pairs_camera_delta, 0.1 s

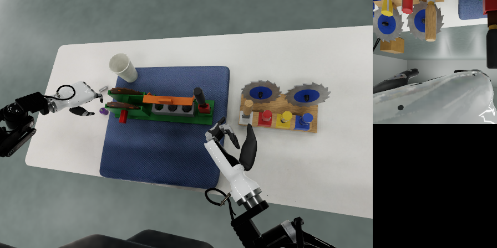R 118 -3 507, 39 -72 57, -92 -27 28, 53, tips -36 110 224, -28 177 203, -40 120 159, -60 125 150, -80 130 142. L -336 -63 821, 40 37 84, 58 -81 9, 45, tips 36 112 226, 30 174 207, 41 123 159, 61 128 151, 82 135 145. Camera 745, -20 -25 -95

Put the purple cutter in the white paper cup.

R: position x=+0 y=+0 z=+0 rotation rx=+0.1 ry=+0.0 rz=+0.0 grip=+6 thumb thumb_x=+0 thumb_y=+0 thumb_z=+0 index index_x=+0 index_y=-1 index_z=+0 | L: position x=+2 y=+1 z=+1 grip=-2 thumb thumb_x=+0 thumb_y=-1 thumb_z=+0 index index_x=+0 index_y=+0 index_z=+0
